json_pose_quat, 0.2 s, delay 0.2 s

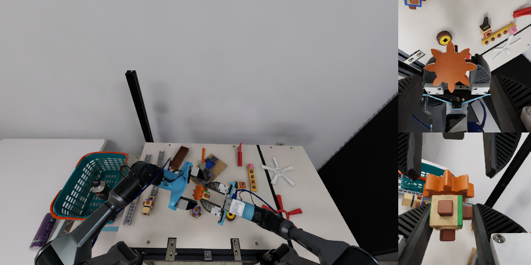R 200 -4 209, 39 92 -3, 84 -34 41, 43. L 191 24 253, 14 -64 -76, 85 -31 43, 76. Camera -87 36 853, 70 -2 -71, 1 -100 3
{"right": {"position": [0.200, -0.004, 0.209], "rotation": [0.253, -0.501, -0.514, -0.649], "gripper": 0.043}, "left": {"position": [0.191, 0.024, 0.253], "rotation": [0.332, 0.802, 0.484, -0.110], "gripper": 0.076}}

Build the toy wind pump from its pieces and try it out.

{"right": {"position": [0.199, -0.002, 0.218], "rotation": [0.256, -0.489, -0.512, -0.658], "gripper": 0.000}, "left": {"position": [0.195, 0.060, 0.297], "rotation": [0.390, 0.804, 0.448, -0.022]}}
